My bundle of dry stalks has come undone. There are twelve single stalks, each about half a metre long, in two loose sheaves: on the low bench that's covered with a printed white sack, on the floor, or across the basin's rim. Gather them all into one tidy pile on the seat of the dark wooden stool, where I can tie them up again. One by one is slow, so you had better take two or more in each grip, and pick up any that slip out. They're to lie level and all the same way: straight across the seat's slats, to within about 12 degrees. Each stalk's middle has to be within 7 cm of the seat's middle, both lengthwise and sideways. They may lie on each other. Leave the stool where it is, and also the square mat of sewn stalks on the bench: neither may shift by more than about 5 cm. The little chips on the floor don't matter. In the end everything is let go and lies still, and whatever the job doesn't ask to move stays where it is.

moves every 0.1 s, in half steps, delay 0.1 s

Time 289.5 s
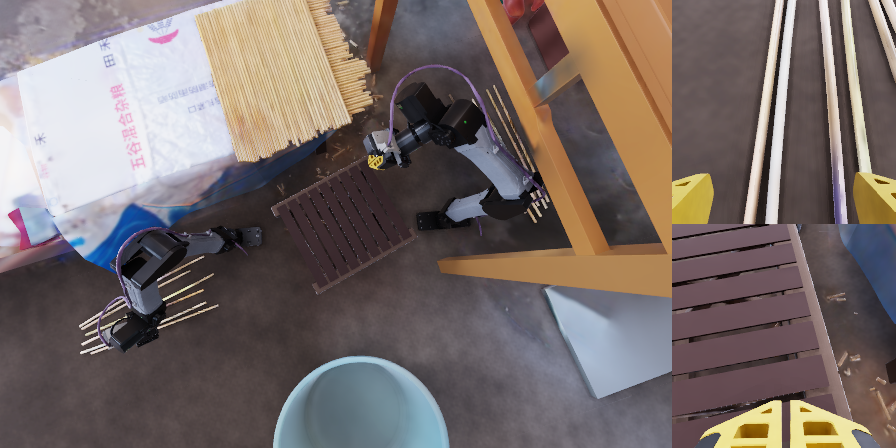C582 R524676311431567471464503593000 L332745191433567467456500590064

R434498388516494483500
R444506390512498486500
R458514407509502489500
R464514420507506494500
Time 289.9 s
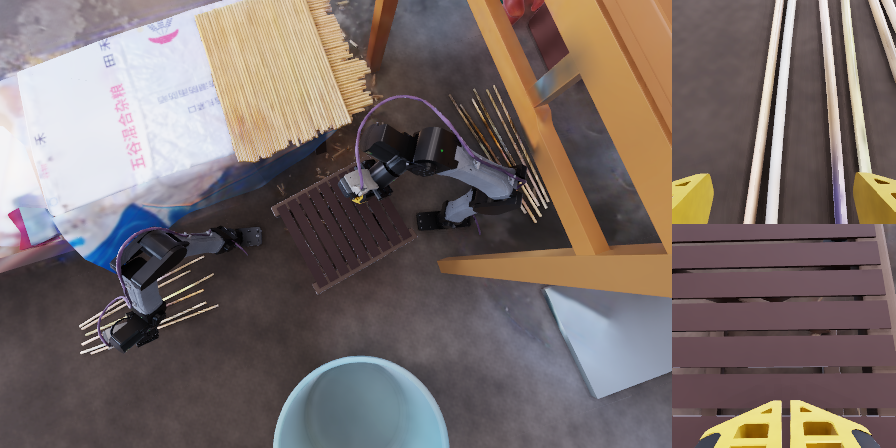C582 R514676288444574464449503586000 L332745191433567467456500590064

R468510441506510500500
R470506453507510505500
R470500479507512509500
R468498498506514511500
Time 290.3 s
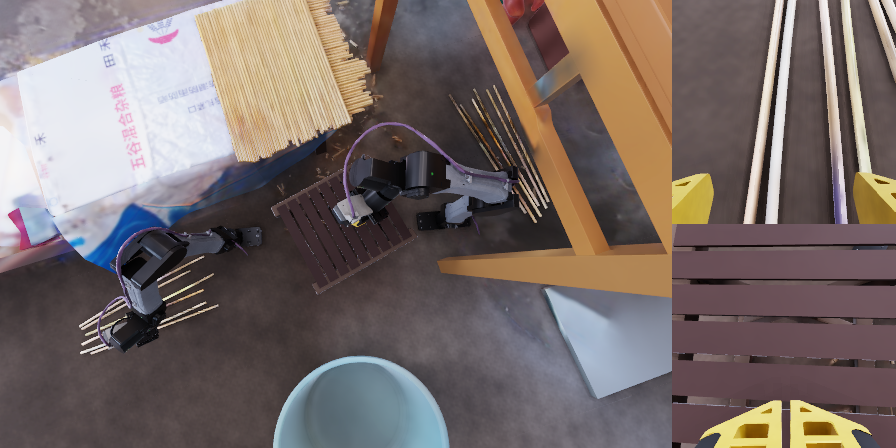C582 R513679275451578462446507584000 L332745191433567467456500590064

R466494510507514514500
R468490510507512516500
R468490510507510516500
R468490509507510516500
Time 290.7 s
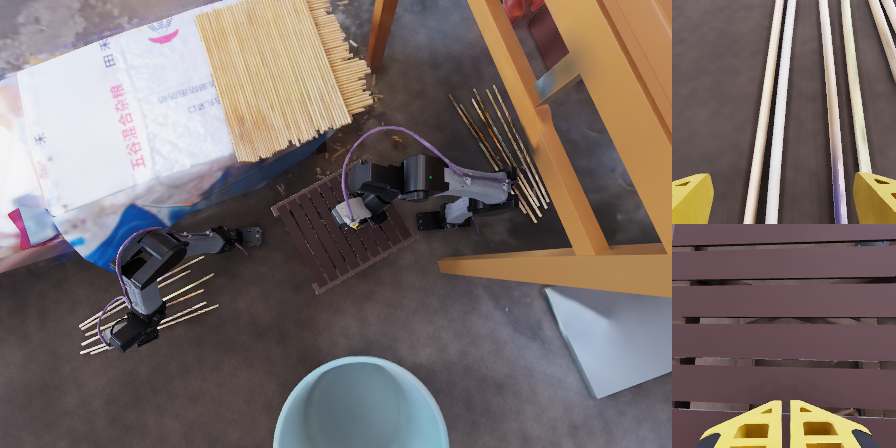C582 R513680275451579463448507585000 L332745191433567467456500590064

R471486507507508516500
R477482503505504515500
R483482504503502514500
R490484502502502512500
